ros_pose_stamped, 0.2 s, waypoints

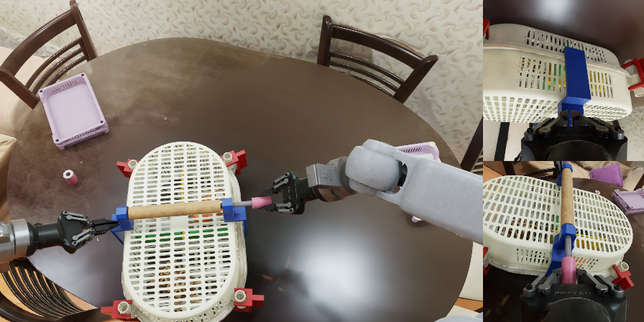R 418 -186 224, 33 59 -74, 94 -21 26, 24. L 479 153 200, 15 -83 -54, 99 17 1, 6. Camera 66 -25 1026, 50 -16 -85, -30 -95 0
right_pose: {position: {x: 0.4182, y: -0.1858, z: 0.2243}, orientation: {x: -0.698, y: -0.618, z: -0.342, w: 0.117}}
right_gripper: {position: 0.0239}
left_pose: {position: {x: 0.4794, y: 0.1527, z: 0.1996}, orientation: {x: 0.568, y: 0.669, z: -0.305, w: 0.370}}
left_gripper: {position: 0.0056}

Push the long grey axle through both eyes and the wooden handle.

right_pose: {position: {x: 0.4184, y: -0.1854, z: 0.2243}, orientation: {x: -0.698, y: -0.618, z: -0.342, w: 0.117}}
right_gripper: {position: 0.0004}
left_pose: {position: {x: 0.4777, y: 0.1488, z: 0.1988}, orientation: {x: 0.569, y: 0.669, z: -0.306, w: 0.369}}
left_gripper: {position: 0.0048}
